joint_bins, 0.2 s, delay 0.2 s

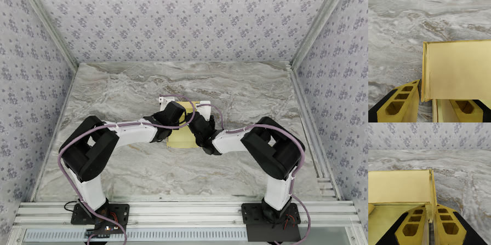R joints 44 109 49 23 40 25, 389 -71 62, 88 -3 -47, -2 -100 2, 6. L joints -43 107 59 -4 -28 -29, 386 73 53, 72 1 -69, -2 -100 -3, 28. Camera -112 -3 855, 50 1 -86, 0 -100 -1

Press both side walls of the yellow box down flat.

128 128 128 128 128 128 0 128 128 128 129 128 128 46
